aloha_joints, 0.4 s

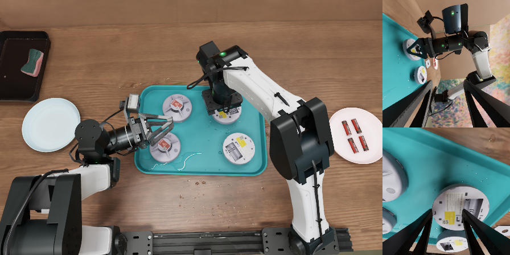R joints 27 131 107 -70 0 12, 385 -54 53, -5 -3 -100, 26 -96 1, 53. L joints 0 94 21 72 73 -81, 292 91 188, 30 -95 0, -12 -4 99, 55. Camera 63 35 809, 33 0 -94, -3 -100 -1
[0.000, 1.635, 0.365, 1.248, 1.272, -1.419, 0.59, 0.473, 2.288, 1.872, -1.218, 0.001, 0.211, 0.57]

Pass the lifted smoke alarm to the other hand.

[-0.040, 1.670, 0.396, 1.255, 1.223, -1.413, 0.59, 0.434, 2.140, 1.921, -1.311, 0.001, 0.825, 0.12]
